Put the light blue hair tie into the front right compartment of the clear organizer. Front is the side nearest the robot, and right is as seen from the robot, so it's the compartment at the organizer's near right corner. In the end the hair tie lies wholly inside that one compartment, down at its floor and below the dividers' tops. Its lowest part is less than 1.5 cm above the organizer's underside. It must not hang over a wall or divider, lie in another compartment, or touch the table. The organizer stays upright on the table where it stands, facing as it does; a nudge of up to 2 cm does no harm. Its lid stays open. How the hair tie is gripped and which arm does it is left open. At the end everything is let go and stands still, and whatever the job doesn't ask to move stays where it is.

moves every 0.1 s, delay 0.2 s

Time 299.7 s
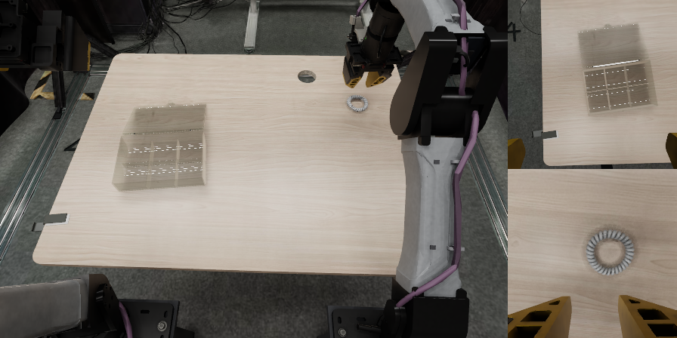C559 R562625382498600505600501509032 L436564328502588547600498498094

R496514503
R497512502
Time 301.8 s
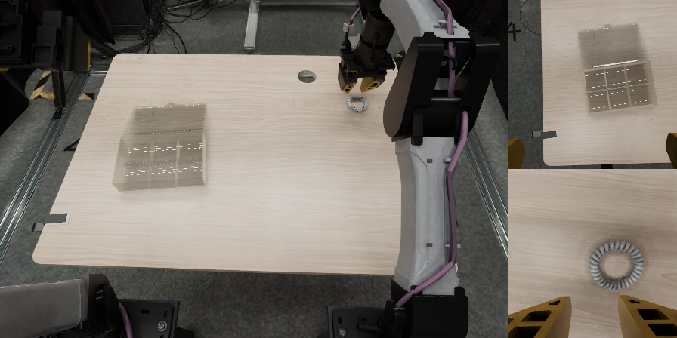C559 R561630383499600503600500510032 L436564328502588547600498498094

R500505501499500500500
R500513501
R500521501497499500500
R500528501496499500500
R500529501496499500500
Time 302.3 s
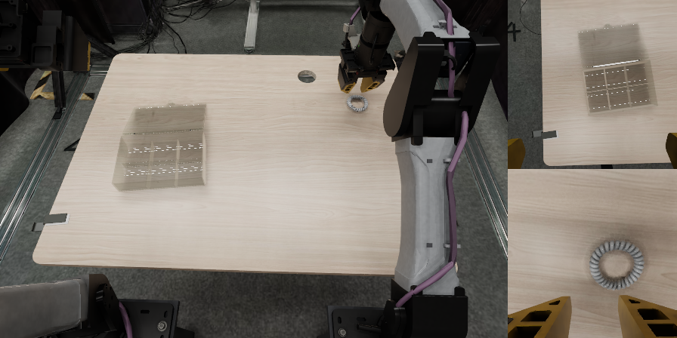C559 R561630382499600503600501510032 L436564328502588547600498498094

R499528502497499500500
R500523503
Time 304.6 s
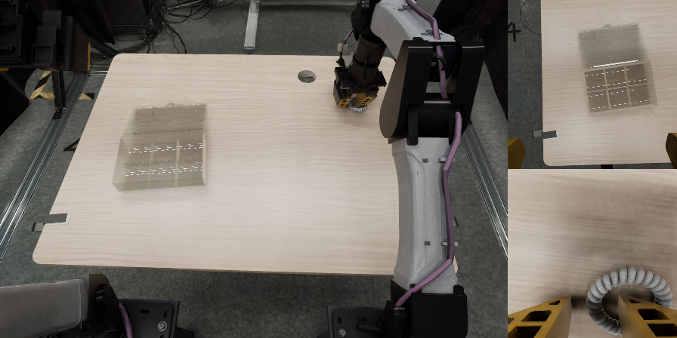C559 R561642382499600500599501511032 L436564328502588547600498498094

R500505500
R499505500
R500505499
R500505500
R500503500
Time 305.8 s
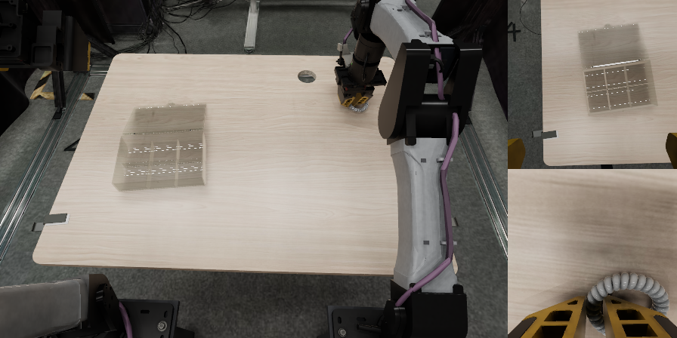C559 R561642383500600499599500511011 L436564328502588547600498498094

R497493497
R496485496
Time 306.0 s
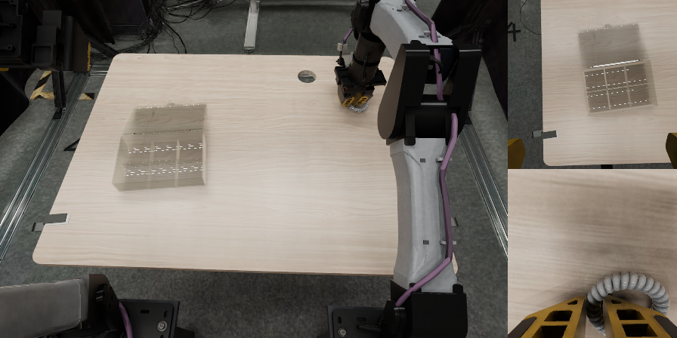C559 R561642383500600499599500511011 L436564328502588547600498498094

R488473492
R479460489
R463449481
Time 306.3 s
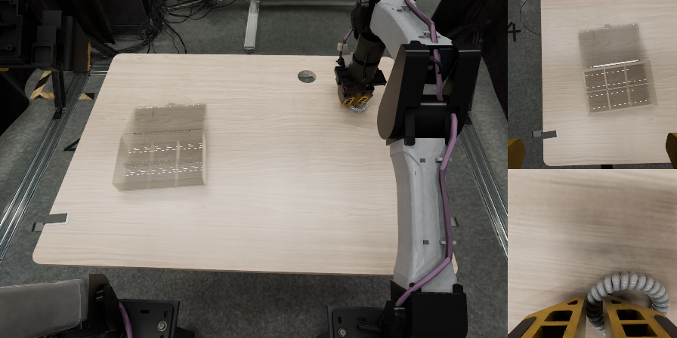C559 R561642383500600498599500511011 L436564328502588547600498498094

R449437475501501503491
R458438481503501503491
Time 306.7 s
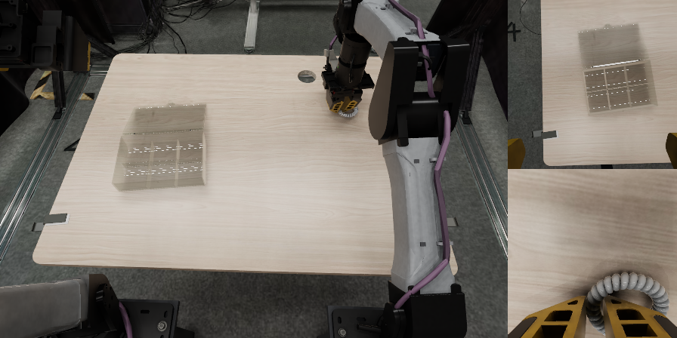C559 R548638375501600491599501514011 L436564328502588547600498498094

R468448484506505505491
R475451492508504504491
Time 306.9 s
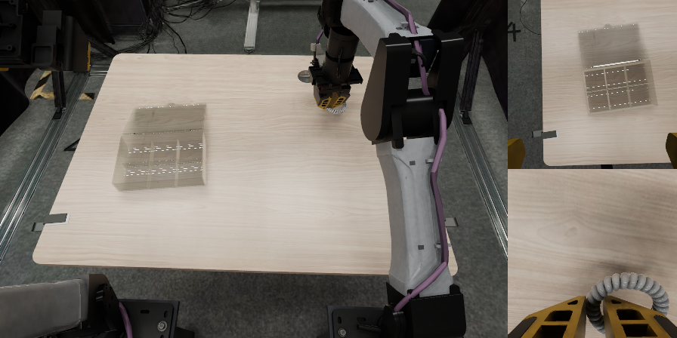C559 R544634373499600491599502514011 L436564328502588547600498498094

R467452493509503505491
R464453489508503506491
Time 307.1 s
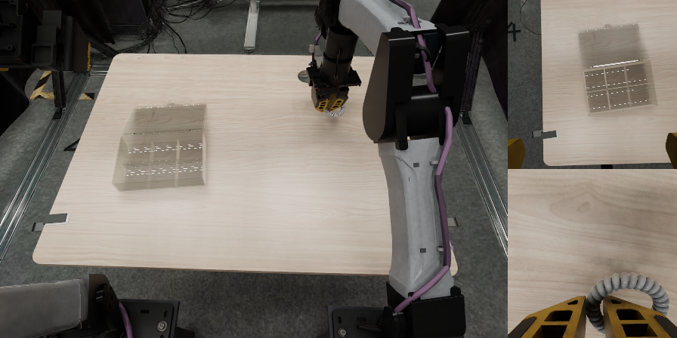C559 R540632371499600491599502513011 L436564328502588547600498498094

R460452485508504506491
R469454492509503506491
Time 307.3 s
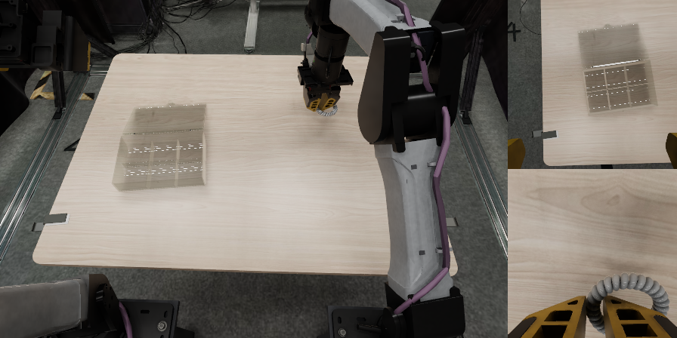C559 R536631368498599490599503513011 L436564328502588547600498498094

R467454491509503506491
R466456490509504507491
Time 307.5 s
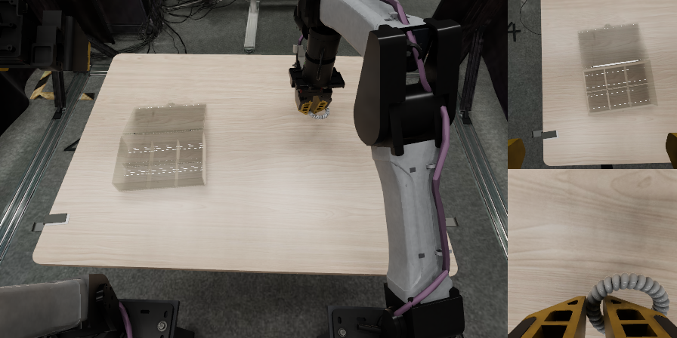C559 R530629365497599490599504513011 L436564328502588547600498498094

R461457486508504507491
R467458490508503507491
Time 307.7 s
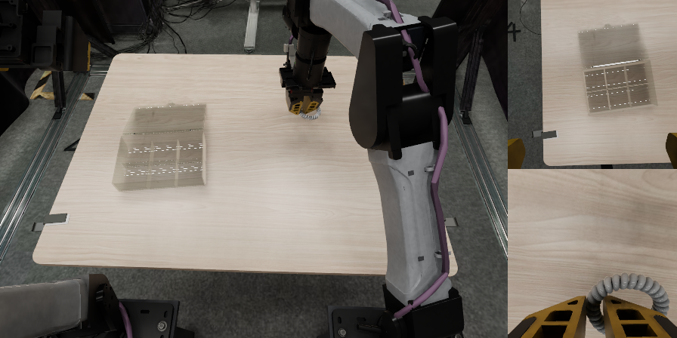C559 R526628363496599490599505513011 L436564328502588547600498498094

R465458490509503507491
R465459488508504507491
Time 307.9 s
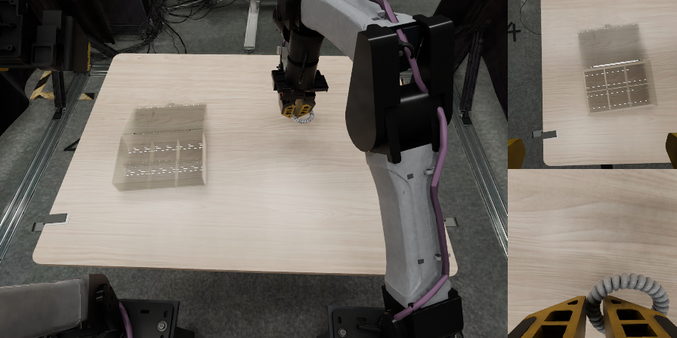C559 R520627360495599490599506513011 L436564328502588547600498498094

R461459485508504507491
R468459490508503507491
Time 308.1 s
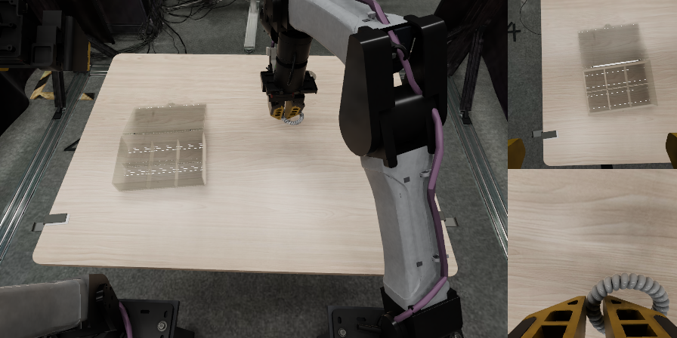C559 R516626358494599490599507512011 L436564328502588547600498498094

R466460489508503508491
R465461488508504508491
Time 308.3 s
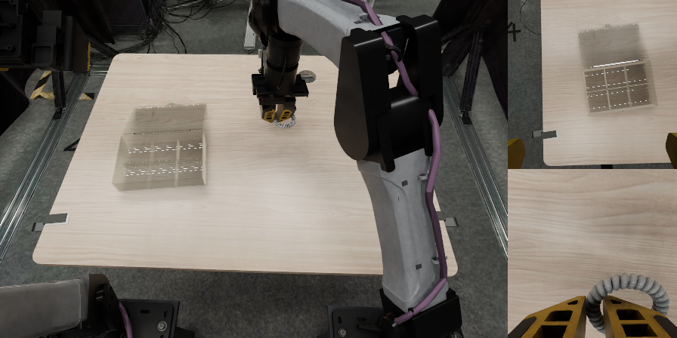C559 R509625355494599490599508513011 L436564328502588547600498498094

R460461484508504509491
R468461488508503508491
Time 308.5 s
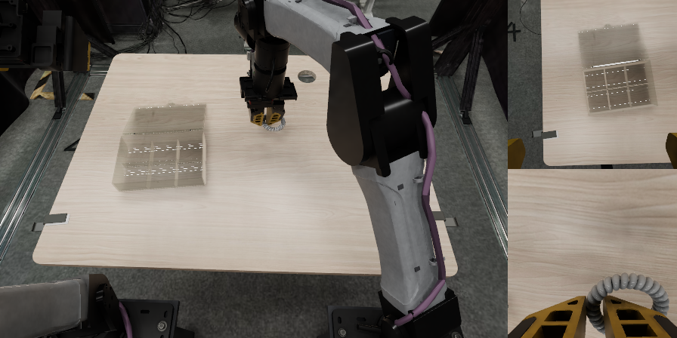C559 R506625353492599490599509512011 L436564328502588547600498498094

R465462488507503509491
R465463489507504509491
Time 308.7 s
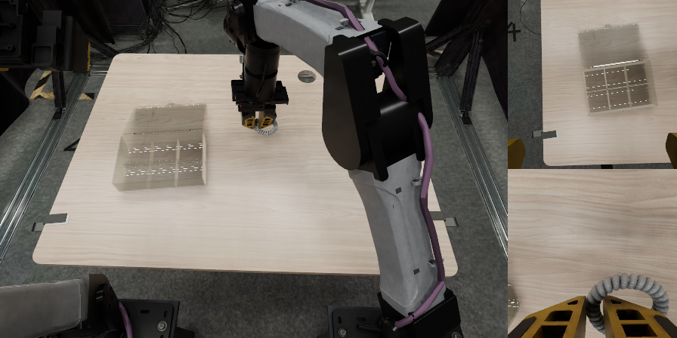C559 R499625350492599490599510513011 L436564328502588547600498498094

R459464485507504509491
R467464489507504509491
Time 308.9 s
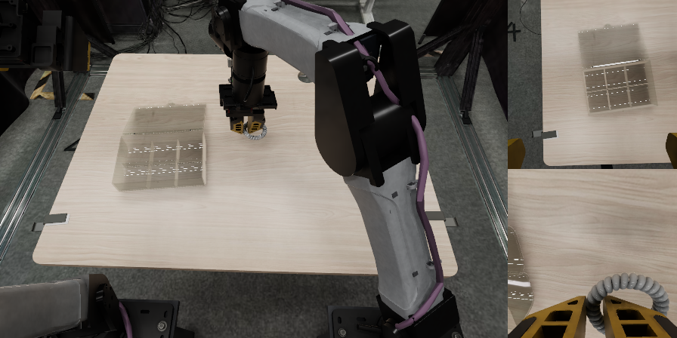C559 R496625348491599490599511512011 L436564328502588547600498498094

R464466487507503509491
R464468488506504510491
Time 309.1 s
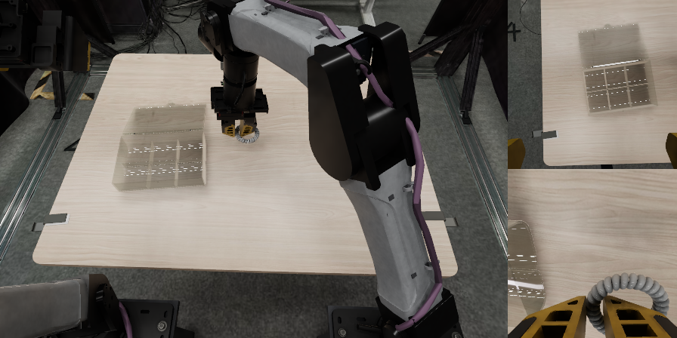C559 R490625344490599490599511513011 L436564328502588547600498498094

R460470486506504510491
R468470489506503509491
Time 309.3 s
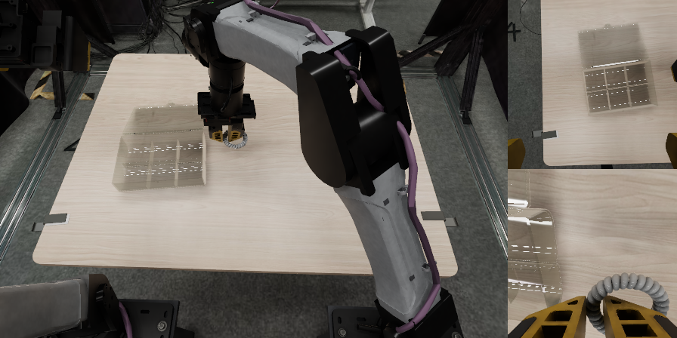C559 R484624342488599491598513512011 L436564328502588547600498498094

R468473489505503509491
R472475492505503508491
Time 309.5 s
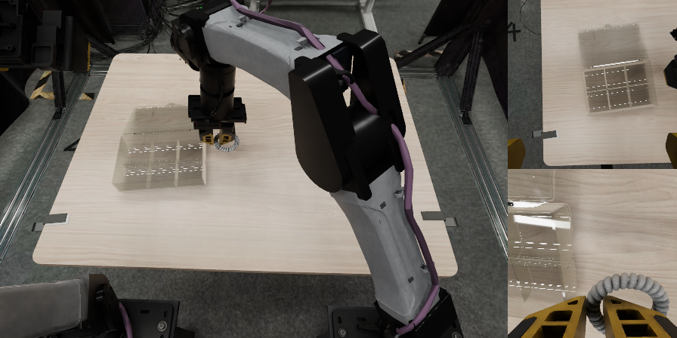C559 R480624339487599491598514512011 L436564328502588547600498498094

R474477493505504508491
R477478495504503507491
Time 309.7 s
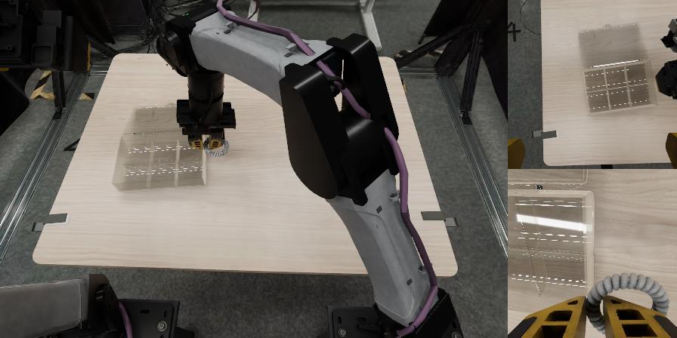C559 R476624338485599492598516512011 L436564328502588547600498498094

R479480496504503507491
R483482497504503506491
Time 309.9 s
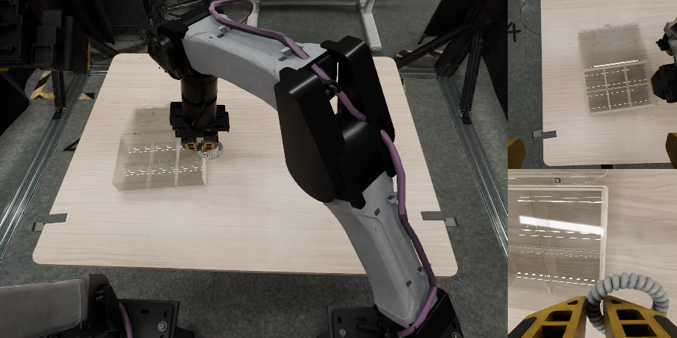C559 R473624336484598493598517512011 L436564328502588547600498498094

R484483499504502506491
R485484498503502505491
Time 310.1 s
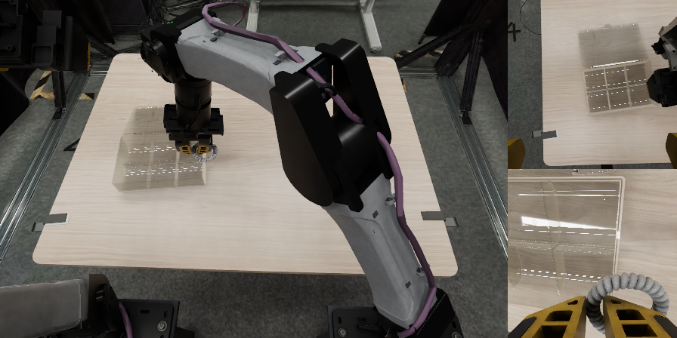C559 R471624335483598493598517511011 L436564328502588547600498498094

R486486498503502505491
R486486498503502505491
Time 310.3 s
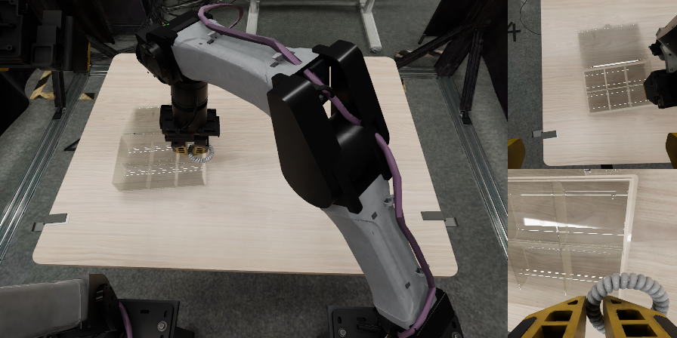C559 R470624334483598494598518511011 L436564328502588547600498498094

R486485499503502505491
R488485500503501505491
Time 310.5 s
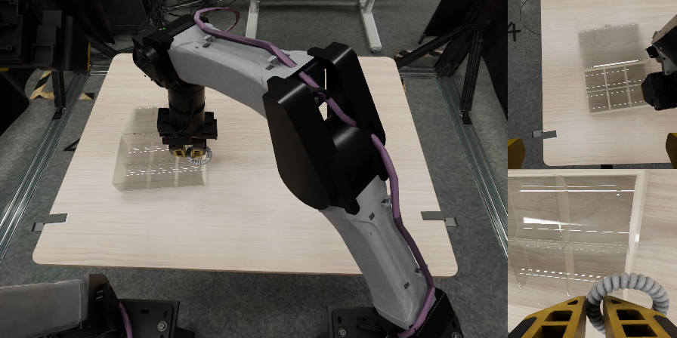C559 R469625334483598494598518511011 L436564328502588547600498498094

R491484501503501504491
R492482502503501505491
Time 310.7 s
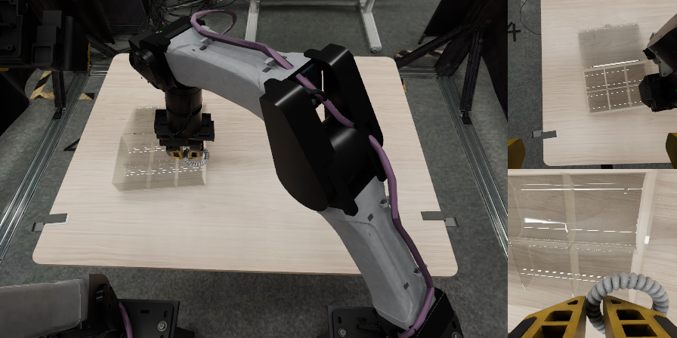C559 R467626333483598494598518511011 L436564328502588547600498498094

R493480503503502505491
R493479503504502505491
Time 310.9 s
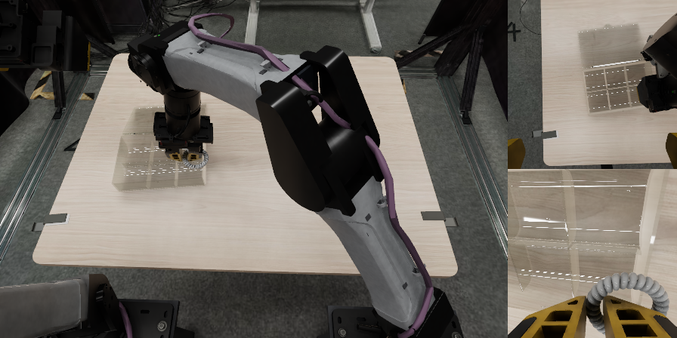C559 R467627333483598493598518511011 L436564328502588547600498498094

R493479503504501505491
R493479503503501505491
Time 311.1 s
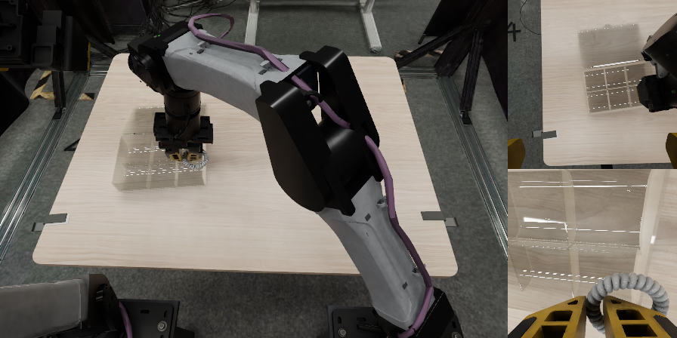C559 R467627333483598493598518510011 L436564328502588547600498498094

R494480502503500505491
R496481502503500504491
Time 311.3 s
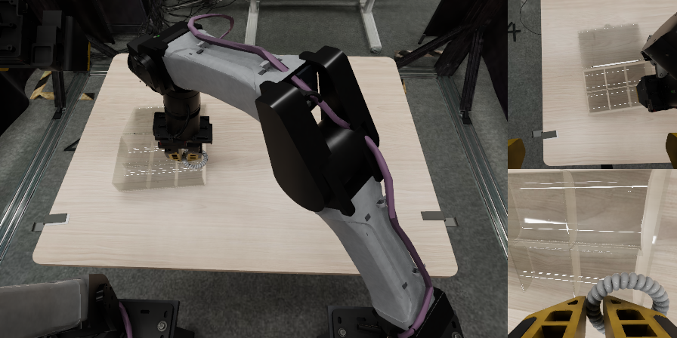C559 R467627333482598494598518510011 L436564328502588547600498498094

R498484501502500503491
R499488501
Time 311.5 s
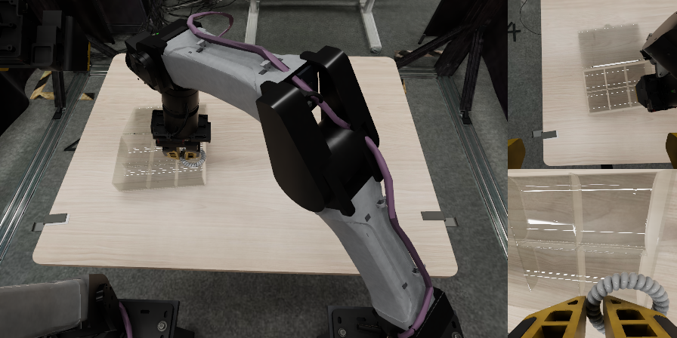C559 R466625333481598495598520510011 L436564328502588547600498498094

R499493500
hold
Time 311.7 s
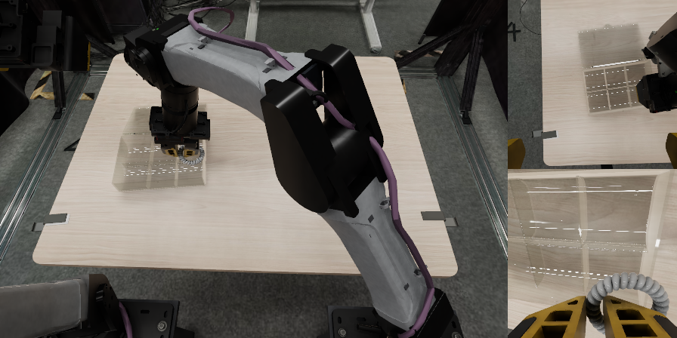C559 R465622334479598496597522510011 L436564328502588547600498498094

hold
R501502499
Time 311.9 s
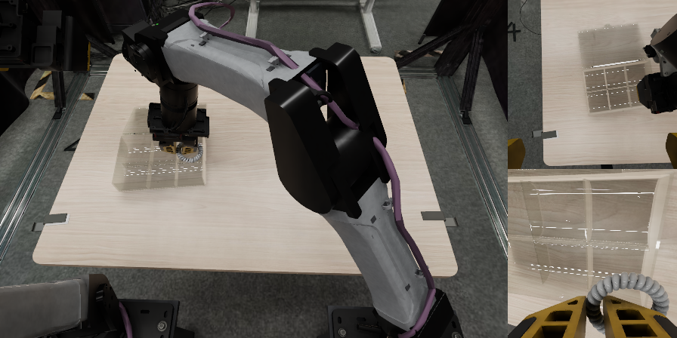C559 R465622334478598496597522510011 L436564328502588547600498498094

R501502499
R501502499
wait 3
R496504497
R491506493500501499491
R488511492
R488516493500502500491
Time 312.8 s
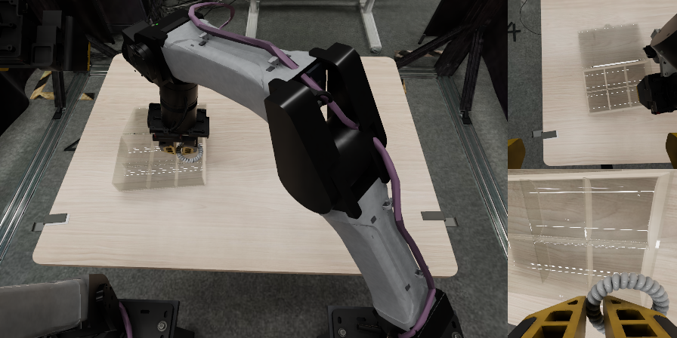C559 R465622333478598496597522510011 L436564328502588547600498498094

R493524499
R499530503
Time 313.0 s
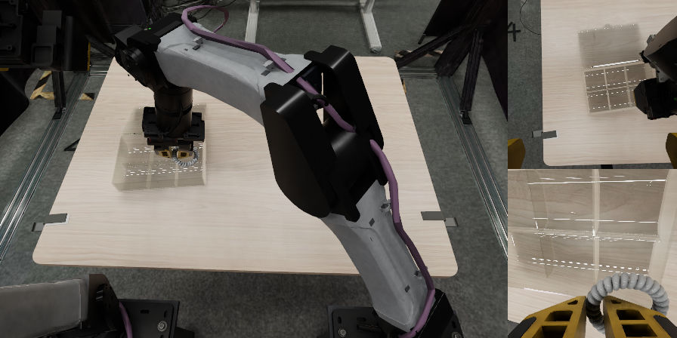C559 R462622330478597496597522511011 L436564328502588547600498498094

R502527504
R502523504
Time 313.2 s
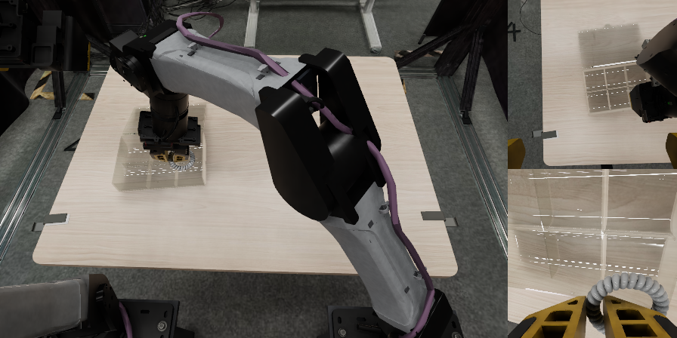C559 R462625330478597496597522510011 L436564328502588547600498498094

R503521503
R504520502
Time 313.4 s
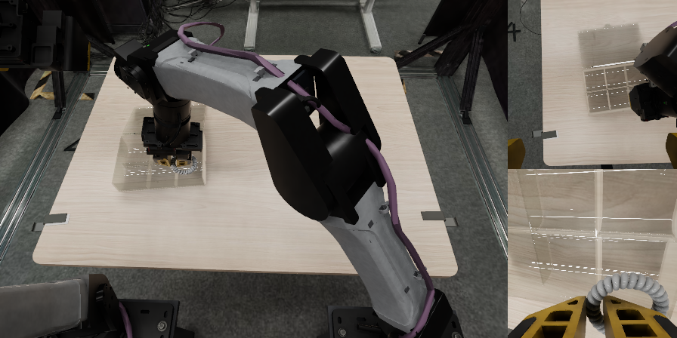C559 R462627330478597496597522509011 L436564328502588547600498498094

R504516501
R504516501
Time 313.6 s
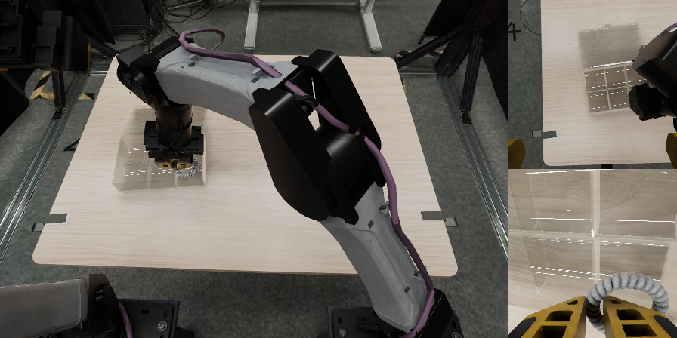C559 R462629329478598495597522509011 L436564328502588547600498498094

R504517501
R504518501
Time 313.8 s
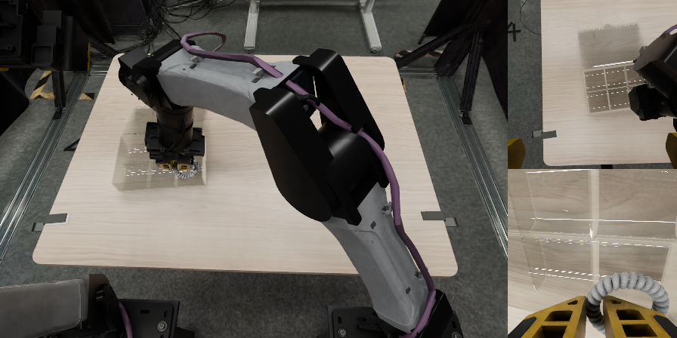C559 R462629329477597497597523509011 L436564328502588547600498498094

R504520502
R503522502
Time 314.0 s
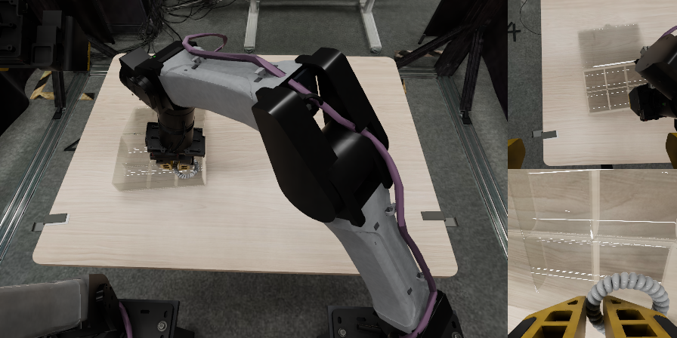C559 R462629329477597497597524509011 L436564328502588547600498498094

R503524502
R503523502
R503523502
R503523502
R503523502
R503523502
R503523502
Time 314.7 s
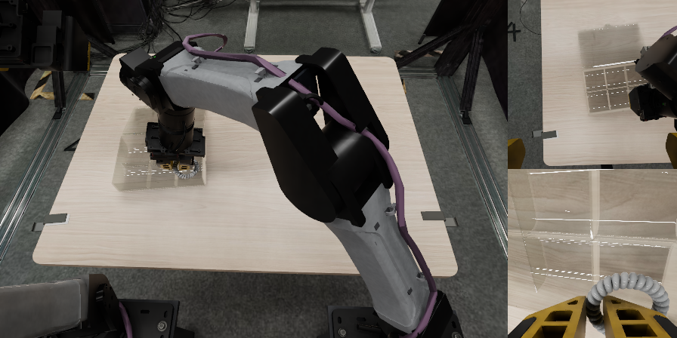C559 R462629329476597497597524509011 L436564328502588547600498498094

R503523502499501497491
R503523502499501497491
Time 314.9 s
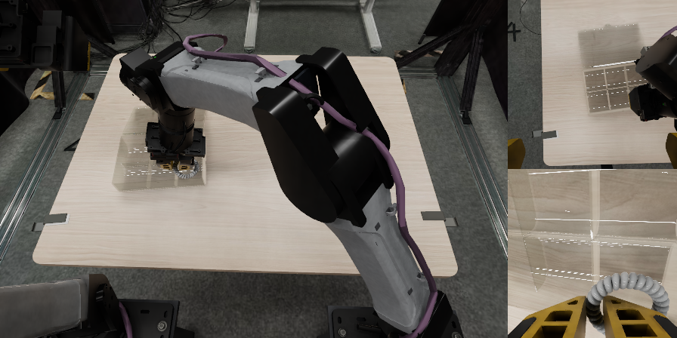C559 R462629329476597497597524509011 L436564328502588547600498498094

R503523502499501497491
R502523502
R502523502
R503523502
R502523502
R500500500500500500491
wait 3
R501500502500501498491
R501499504499501497491
R499500507499501497491
R499504510499501497491
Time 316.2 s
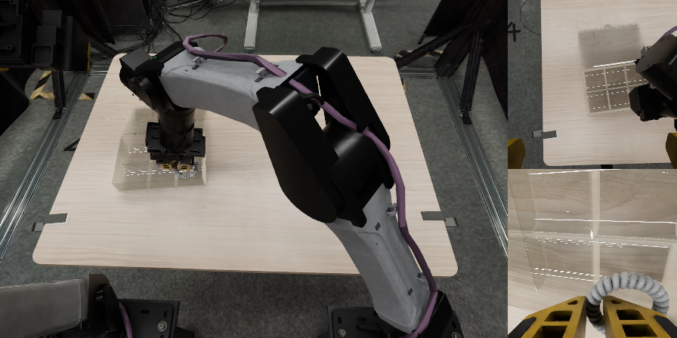C559 R462628329476597497597524509011 L436564328502588547600498498094

R503514505498501496491
R508520501497501495491
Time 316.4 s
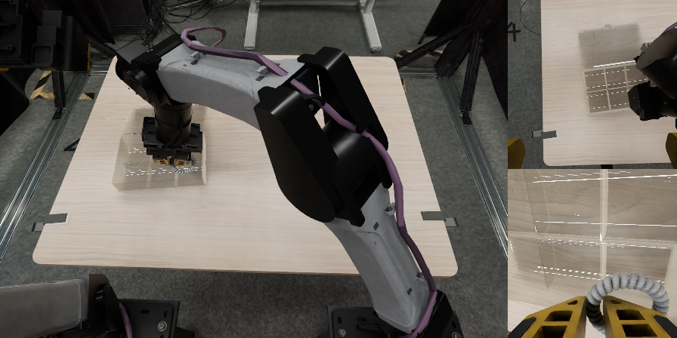C559 R460626331475597499596525509011 L436564328502588547600498498094

R509520498498500495491
R510521497498501496491
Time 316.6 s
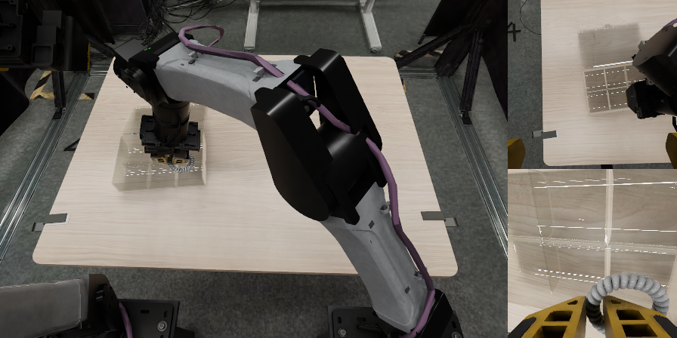C559 R460627331475597498596525509011 L436564328502588547600498498094

R508518498499501497491
R507514500
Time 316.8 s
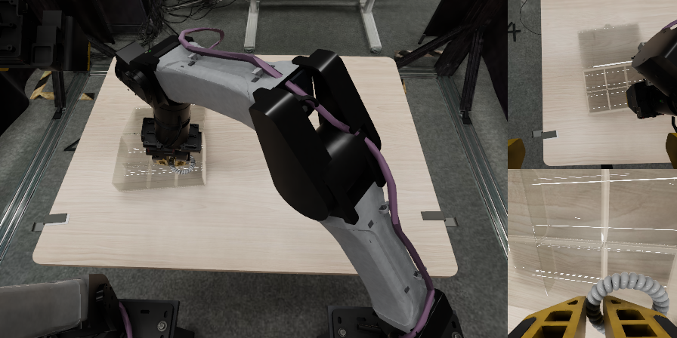C559 R461630330477597497597523509011 L436564328502588547600498498094

R506510500
R505507501
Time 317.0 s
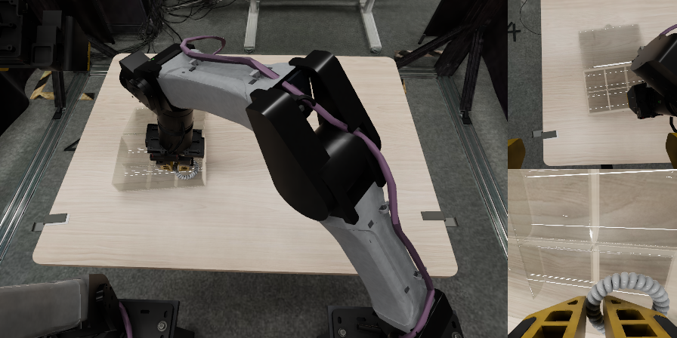C559 R462632330478597496597522509011 L436564328502588547600498498094

R503503502
R501501504
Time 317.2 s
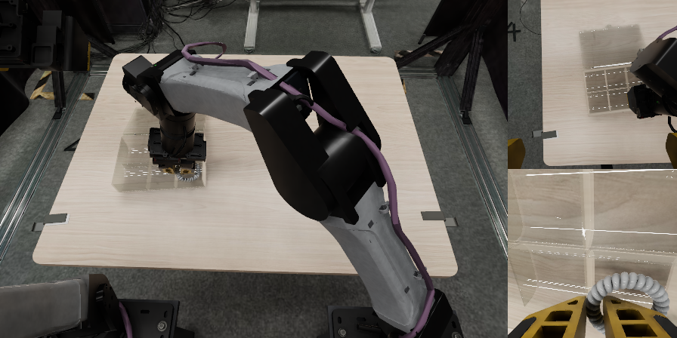C559 R463635329479598496597522509011 L436564328502588547600498498094

R501502504
R502504504
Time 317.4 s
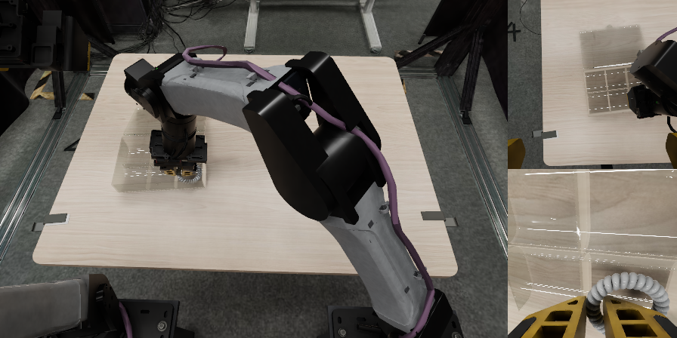C559 R463635329478597496597522509011 L436564328502588547600498498094

R502503503
R503503503
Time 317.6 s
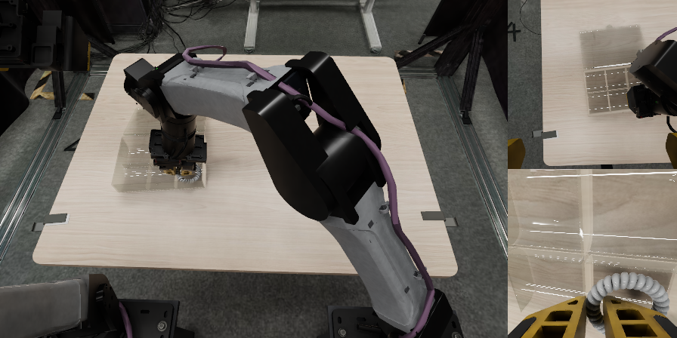C559 R462635329478597496597522509011 L436564328502588547600498498094

R503503503
R503503503
